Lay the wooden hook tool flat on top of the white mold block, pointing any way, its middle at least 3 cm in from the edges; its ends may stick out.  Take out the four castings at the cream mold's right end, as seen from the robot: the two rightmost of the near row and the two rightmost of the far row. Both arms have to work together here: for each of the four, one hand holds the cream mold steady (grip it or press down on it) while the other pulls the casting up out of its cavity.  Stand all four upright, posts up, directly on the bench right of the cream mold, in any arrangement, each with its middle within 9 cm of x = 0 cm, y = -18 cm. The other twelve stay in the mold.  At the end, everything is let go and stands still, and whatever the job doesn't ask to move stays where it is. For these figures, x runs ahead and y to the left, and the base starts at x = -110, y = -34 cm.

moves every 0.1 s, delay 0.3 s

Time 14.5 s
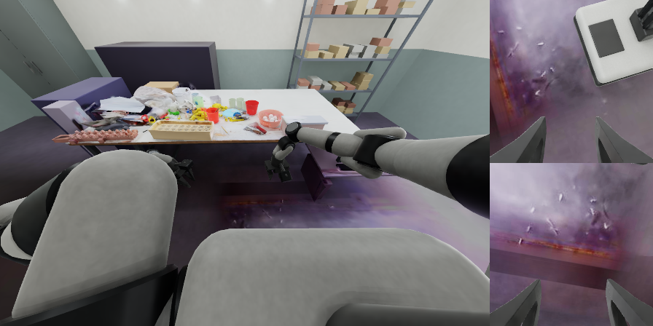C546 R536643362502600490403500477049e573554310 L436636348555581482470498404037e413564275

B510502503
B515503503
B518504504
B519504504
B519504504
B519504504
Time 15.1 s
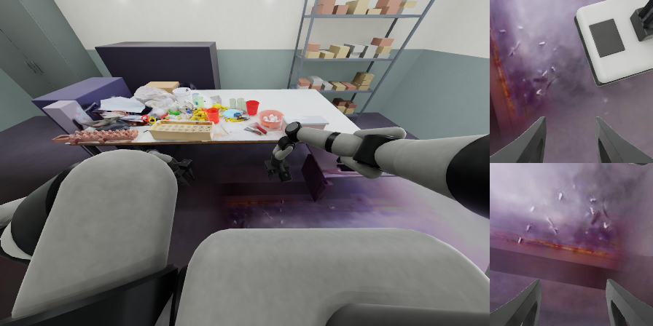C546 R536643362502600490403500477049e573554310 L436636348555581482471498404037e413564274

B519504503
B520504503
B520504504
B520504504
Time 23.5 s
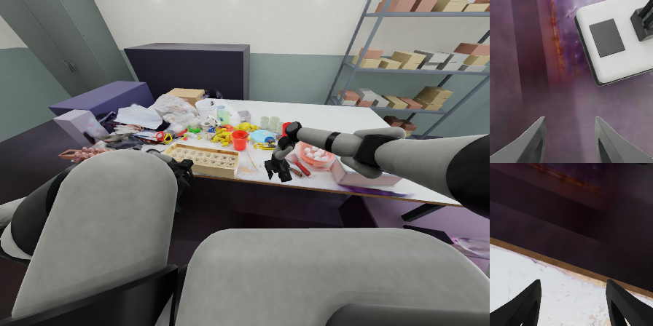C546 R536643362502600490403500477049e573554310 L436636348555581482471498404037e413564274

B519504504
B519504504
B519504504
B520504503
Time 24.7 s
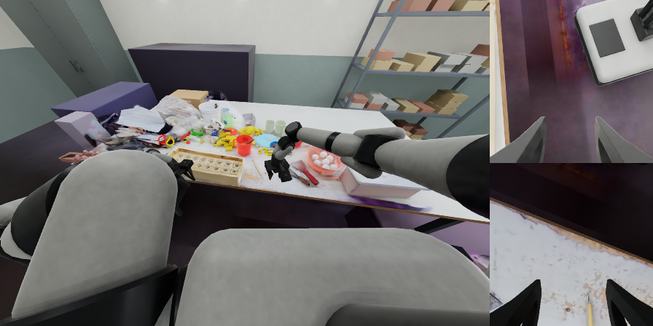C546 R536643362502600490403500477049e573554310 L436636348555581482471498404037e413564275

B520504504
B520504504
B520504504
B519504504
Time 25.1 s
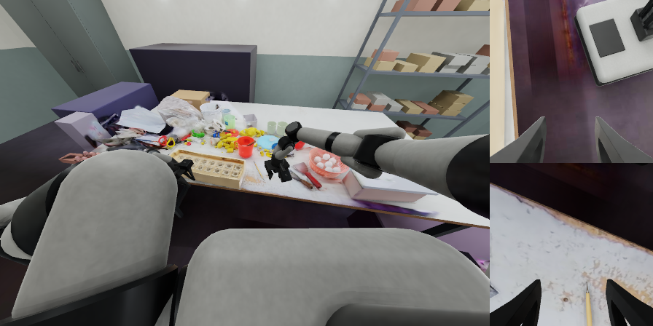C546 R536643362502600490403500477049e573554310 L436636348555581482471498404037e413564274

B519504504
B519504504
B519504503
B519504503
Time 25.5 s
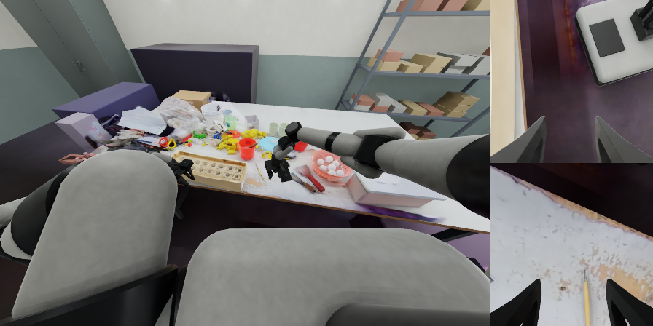C546 R536643362502600490403500477049e573554310 L436636348555581482471498404037e413564275

B520504504
B520504504
B520504504
B520504504
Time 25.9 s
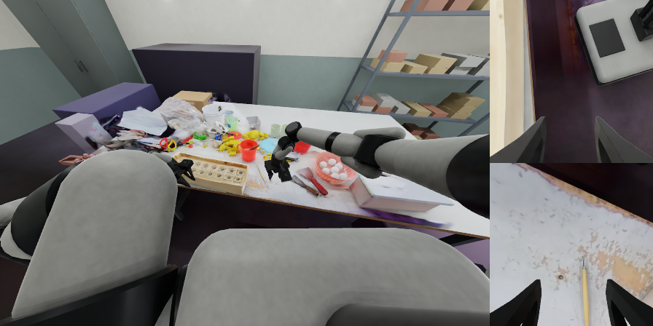C546 R536643362502600490403500477049e573554310 L436636348555581482471498404037e413564274

B519504503
B519504504
B519504504
B519504504
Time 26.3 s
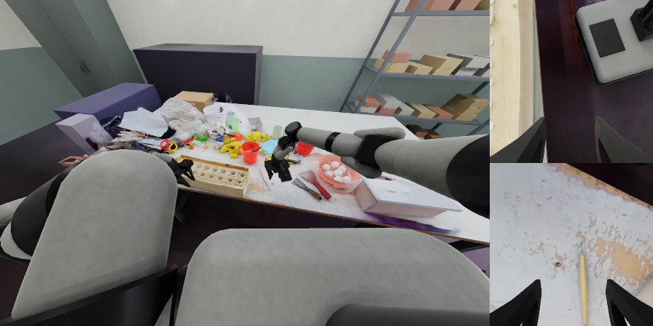C546 R536643362502600490403500477049e573554310 L436636348555581482471498404037e413564274

B520504504
B520504504
B520504503
B520504503
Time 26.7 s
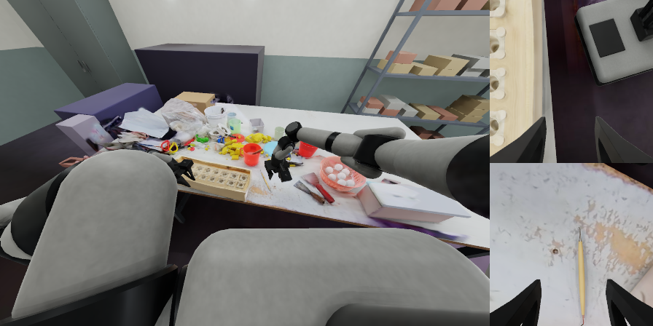C546 R536643362502600490403500477049e573554310 L436636348555581482471498404037e413564275

B519504504
B519504504
B519504504
B519503504
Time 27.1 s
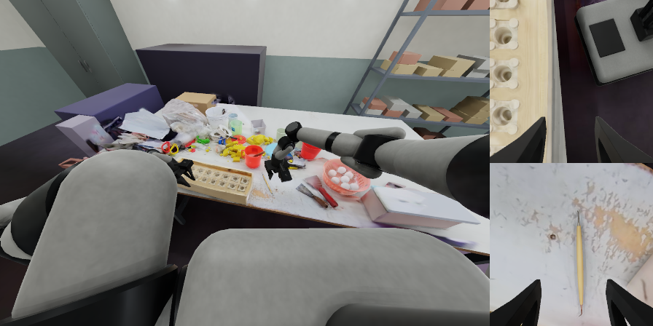C546 R536643362502600490403500477049e573554310 L436636348555581482471498404037e413564274

B520503504
B520503504
B520504503
B520504503
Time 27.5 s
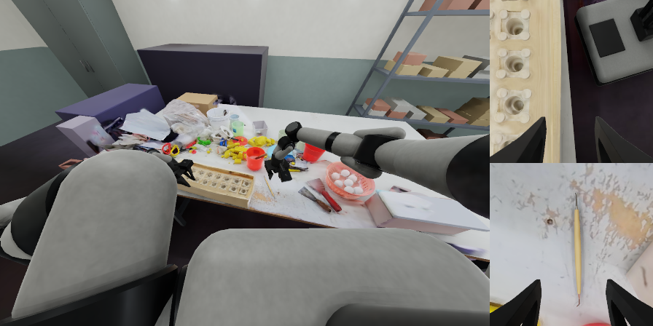C546 R536643362502600490403500477049e573554310 L436636348555581482471498404037e413564275

B514503503
B509502502
B505501501
hold
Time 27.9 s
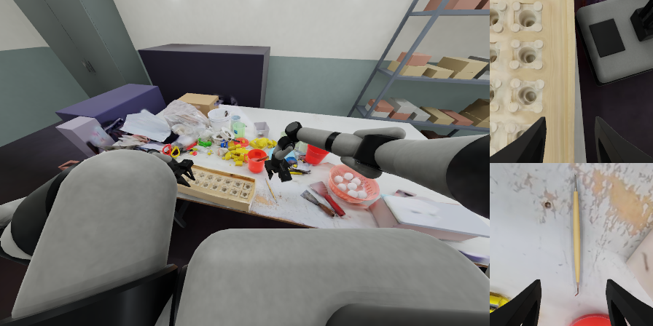C546 R536643362502600490403500477049e573554309 L436636348555581482471498404037e413564274

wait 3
R499506499501500501495
R499512499502499501495
R499522498503499501494
R500533495504500501500
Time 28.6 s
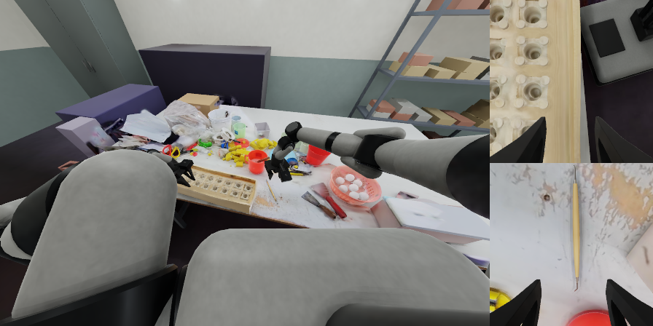C546 R536643362503600491403501476047e573555310 L436636348555581482471498404037e413564274

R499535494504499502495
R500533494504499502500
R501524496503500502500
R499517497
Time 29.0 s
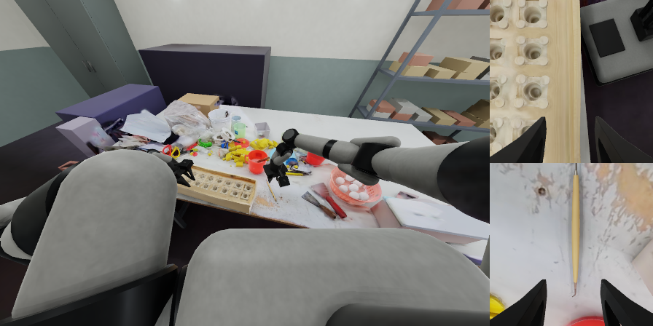C546 R535653361502600498404501473039e574560308 L436636348555581482471498404037e413564274

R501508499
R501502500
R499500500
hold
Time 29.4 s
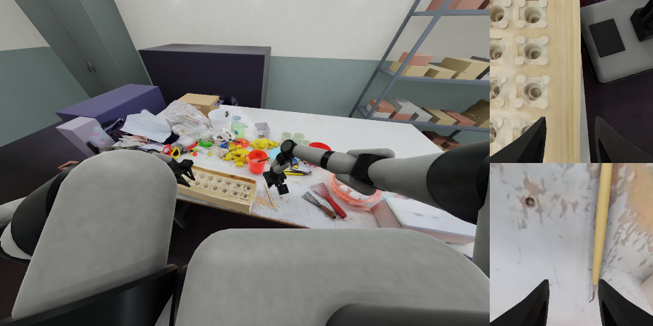C546 R535660360500600500404500473037e575565306 L436636348555581482471498404037e413564274

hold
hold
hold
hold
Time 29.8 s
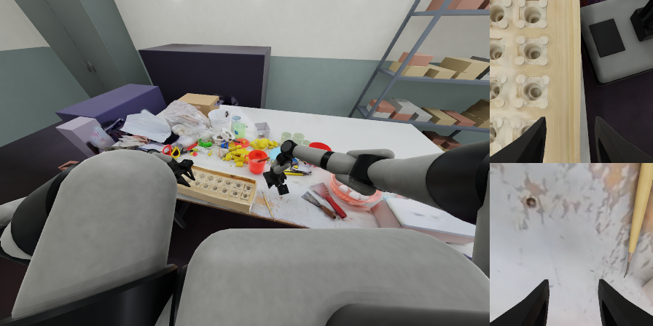C546 R535660361500600500404500473037e575565306 L436636348555581482471498404037e413564274

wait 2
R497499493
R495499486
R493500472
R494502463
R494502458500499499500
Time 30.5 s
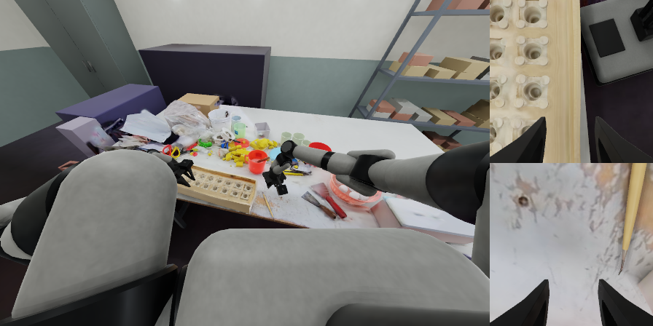C546 R532660359498600501404499473037e577566305 L436636348555581482471498404037e413564274

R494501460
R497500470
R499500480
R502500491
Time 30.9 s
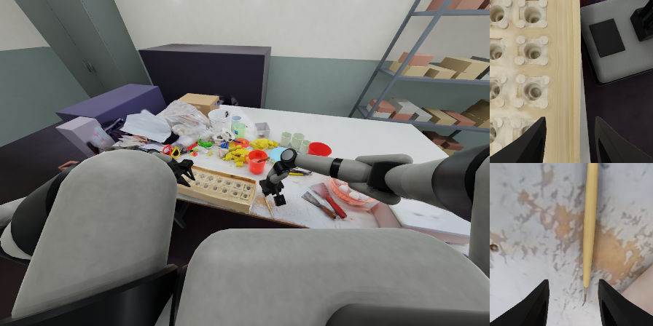C546 R528660344498600502404499472037e584566301 L436636348555581482471498404037e413564274

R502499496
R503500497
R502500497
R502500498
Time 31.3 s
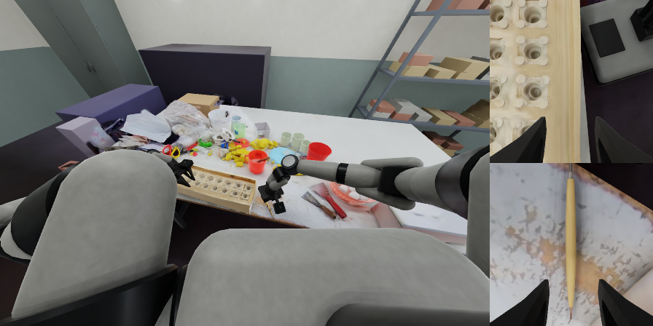C546 R527660340498600502404499473037e587565299 L436636348555581482471498404037e413564274

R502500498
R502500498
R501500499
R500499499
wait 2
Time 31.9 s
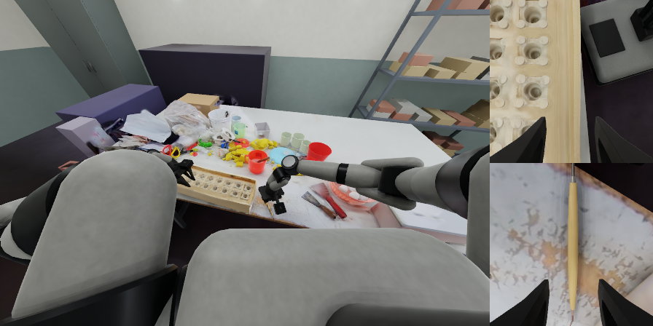C546 R528661339499600502404500473037e588565298 L436636348555581482471498404037e413564274

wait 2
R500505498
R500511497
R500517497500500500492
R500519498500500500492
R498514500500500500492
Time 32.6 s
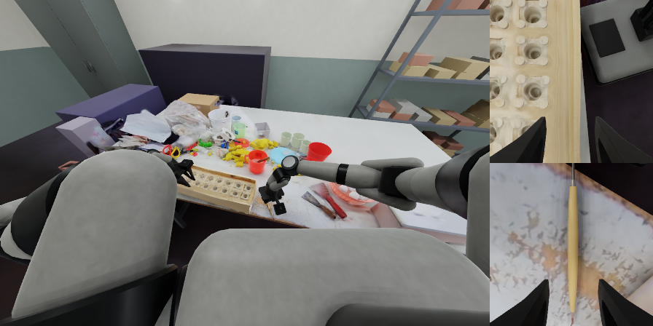C546 R528662338500600501404500473037e587566298 L436636348555581482471498404037e413564274

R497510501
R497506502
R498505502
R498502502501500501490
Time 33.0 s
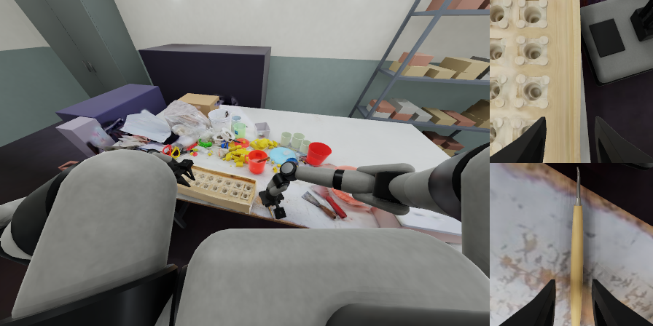C546 R528669337500600501404501472025e586570298 L436636348555581482471498404037e413564275

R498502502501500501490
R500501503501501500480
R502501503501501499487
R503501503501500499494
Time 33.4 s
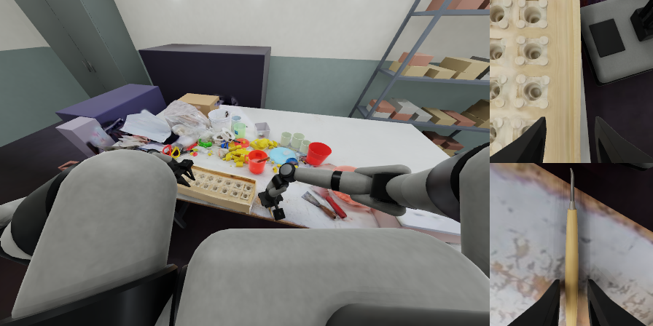C546 R527670337499600500404499472014e585570298 L436636348555581482471498404037e413564274

R503501503501500499494
R503501502500500499494
R502501501
R503501500
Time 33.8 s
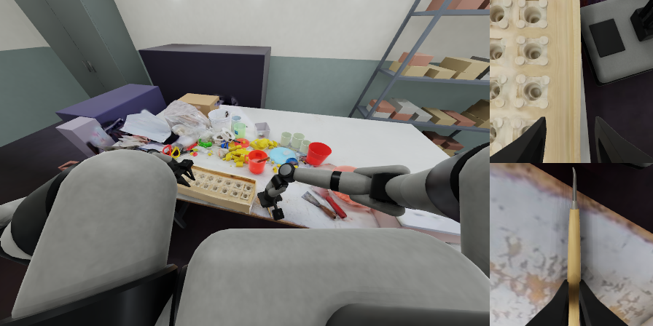C546 R527670337499600501404499472007e585571298 L436636348555581482471498404037e413564274

R502501500
R502500501
hold
R502501500
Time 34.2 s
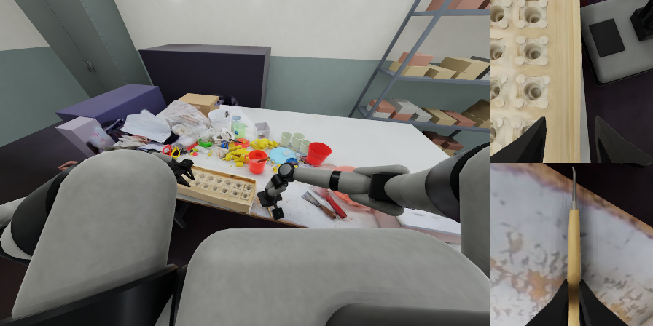C546 R527670338499600501404499472007e585570298 L436636348555581482471498404037e413564274

R502501500
R502500500
R502500500
hold
R501491500
R501482500
R505470500
R504461502
R513462503502505500494
R521468501501510500494
R537469495500515500494
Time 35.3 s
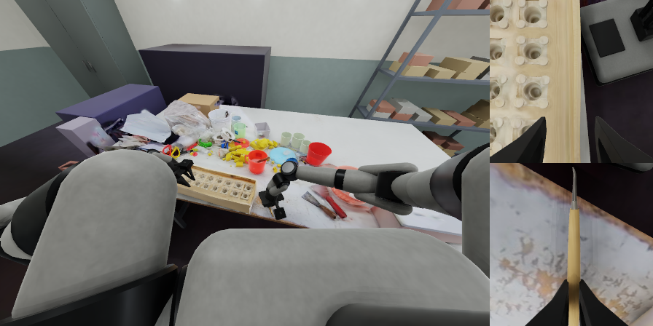C546 R528662336499600500404499473007e589566296 L436636348555581482471498404037e413564274

R549464494500519500494
R559459494500521499494
R564458494500522499494
R566460492501521499494
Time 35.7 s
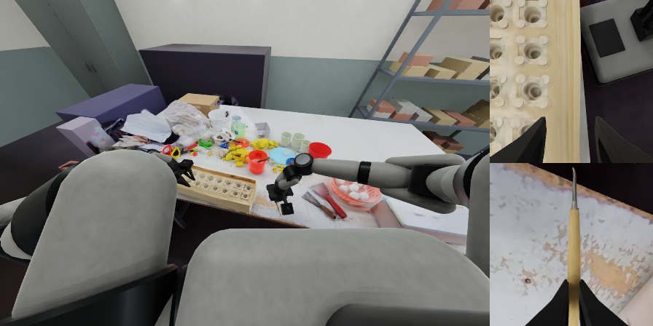C546 R540650335498600500400498492007e600554290 L436636348555581482471498404037e413564275

R567464492501520500494
R567471491500519500494
R565475491500520501494
R556481493501523501494
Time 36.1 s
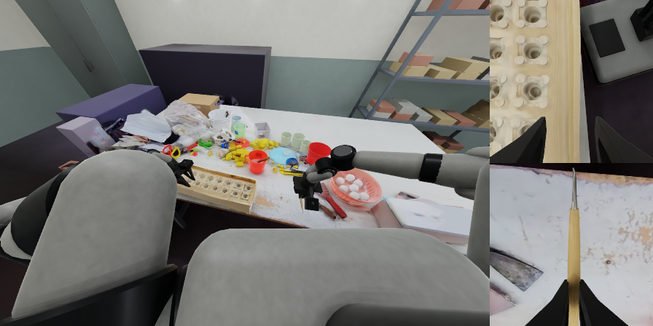C546 R566636332501600500402501521007e611538277 L436636348555581482471498404037e413564274

R549485495501526501494
R546490495501527501494
R546493494501527501494
R555495493501527500494
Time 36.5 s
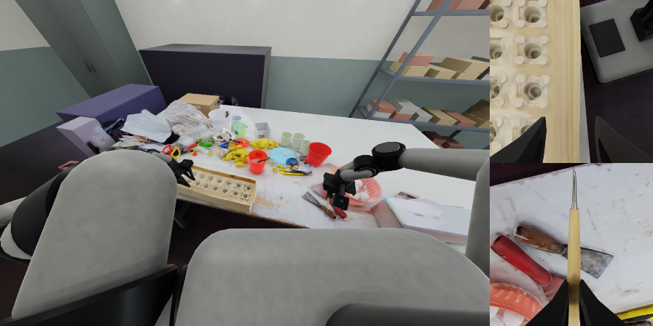C546 R590630328501600500414501550007e615526265 L436636348555581482471498404037e413564274

R561497492501527501494
R565498490500528501494
R565498490500528501494
R564498492501528501494
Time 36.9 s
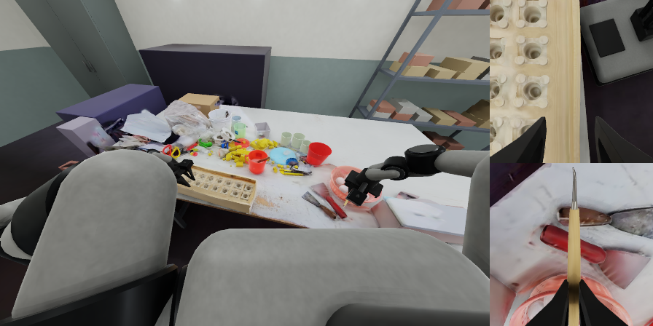C546 R612629326501600500438500578007e615522259 L436636348555581482471498404037e413564274

R564498492501527500494
R564498491501527500494
R563499492501527501494
R556501492500526501494
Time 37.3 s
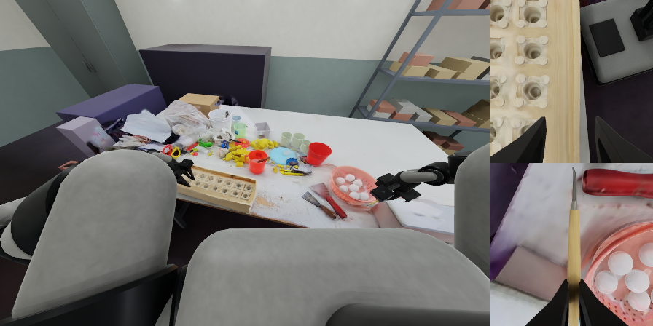C546 R643628321502600500478500598007e616523259 L436636348555581482471498404037e413564274

R545503494500524502494
R531506497501519503494
R523506500501516502494
R516511501501508502494
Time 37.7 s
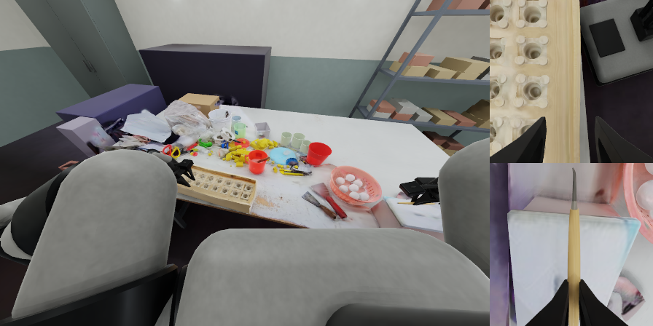C546 R665627317503600499511500599007e617527262 L436636348555581482471498404037e413564274

R512516504501502502494
R503524502
R495530501
R492524504
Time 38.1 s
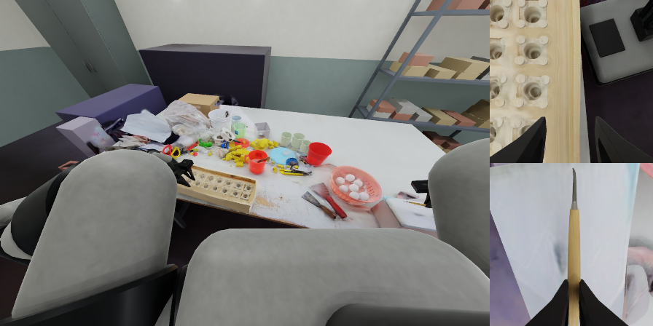C546 R676629316503600501526499597007e617535266 L436636348555581482471498404037e413564274

R493516507
R495505507
R497500506
R497499506
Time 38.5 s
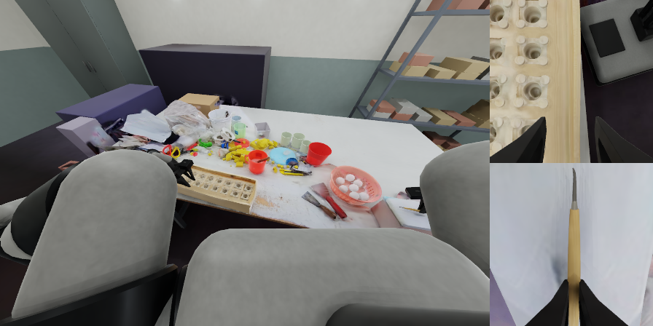C546 R676639315502600498525501597007e617542269 L436636348555581482471498404037e413564274

R496499506
R496500505
R496499506
R497499505
R497500503
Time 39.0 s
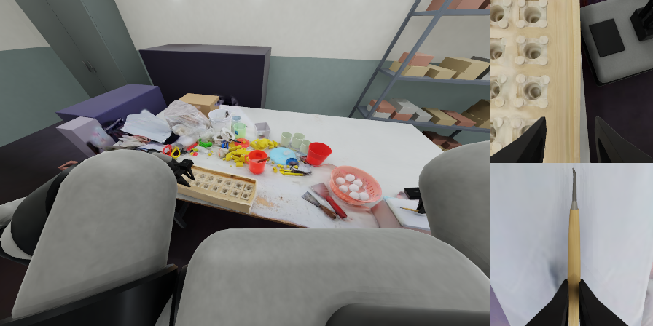C546 R676639316502600499526501597007e617543269 L436636348555581482471498404037e413564274

R498499503
hold
hold
R499499501500500500516
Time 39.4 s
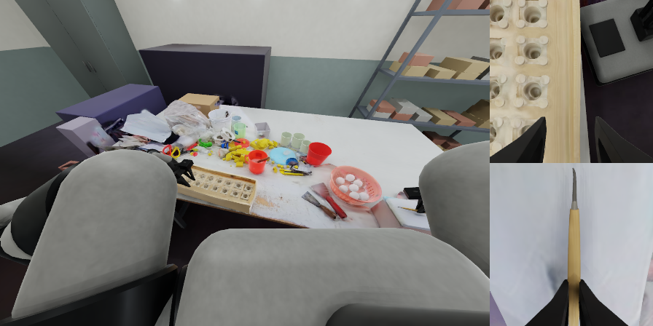C546 R676639316502600499525500597007e617543269 L436636348555581482471498404037e413564274

R499499501500500500516
R500499501500500500513
hold
hold
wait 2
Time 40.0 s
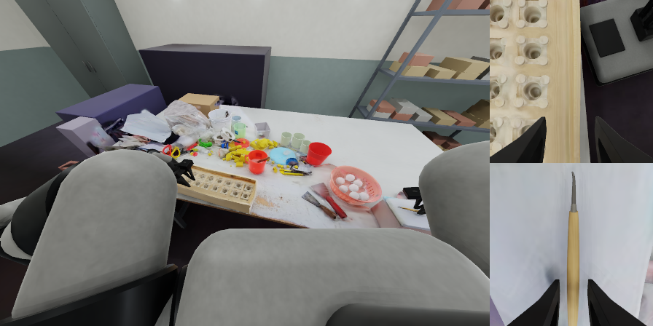C546 R675639316501600500525500597021e617543269 L436636348555581482471498404037e413564274

R500490499
R500481500
R499472499
R500464500
R488471502 L500508499e501495504
R477482502 L500517498e504499506
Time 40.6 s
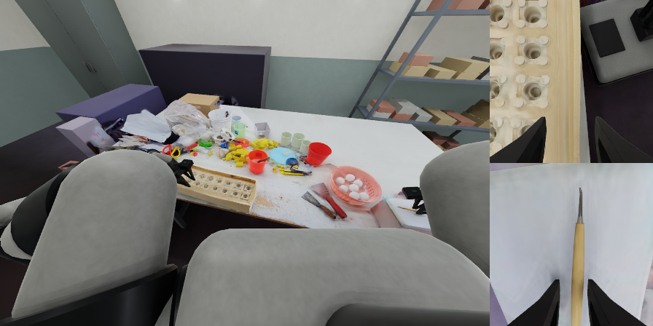C546 R673636316500600499524501597021e617539267 L436636348555581482471498404037e413564275

R457493506 L501522499501499500493
R444497510 L504523500501499500493
R434499511 L504522499500500500495
R434498511502502499500 L502520498
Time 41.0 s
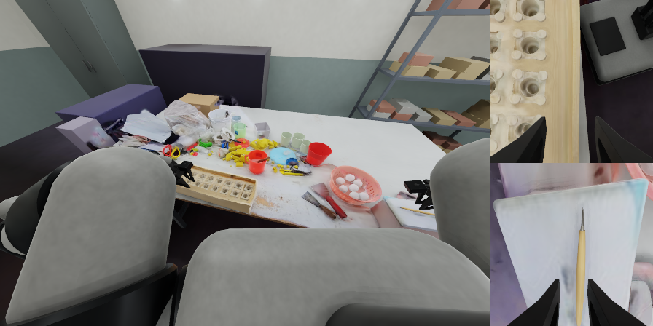C546 R663630317501600498525502597021e617528262 L435640349555582483471499404034e414565276

R432498512 L502516500
R431499511 L501513501
R430501511 L502508500501499499491e504500506
R429502512 L502504499500499499491e502495504
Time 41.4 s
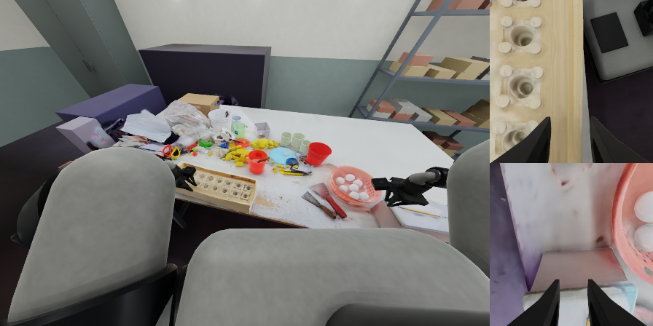C546 R631631322501600499526501597021e616522258 L435648349554582483471499404029e417569278

R424504513 L501502498500500500490
R424504512 L498497503501500500495
R424505511 L500497503501500499493
R423505511
